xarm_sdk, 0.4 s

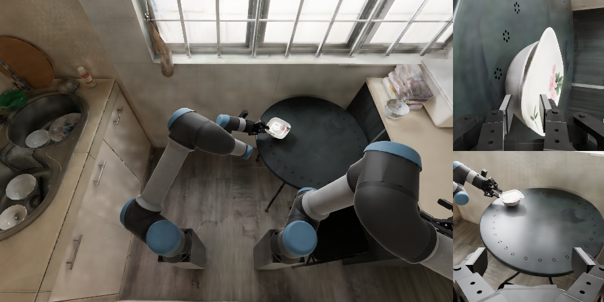R 84 -670 1085, 79 39 -47, 44 -90 0, 85. L 634 -201 761, 14 -88 -45, 7 -44 89, 27. Camera -132 14 1828, 50 1 -87, 1 -100 0
right.set_servo_cartesian([83.7, -670.4, 1085.5, -179.6, -61.9, 25.6])
right.set_gripper_position(849)
left.set_servo_cartesian([634.0, -200.7, 761.4, 116.7, -0.3, 9.1])
left.set_gripper_position(274)

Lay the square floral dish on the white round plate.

right.set_servo_cartesian([83.6, -670.4, 1085.4, -179.7, -61.9, 25.7])
right.set_gripper_position(850)
left.set_servo_cartesian([634.7, -201.9, 759.4, 116.8, -0.1, 9.2])
left.set_gripper_position(3)
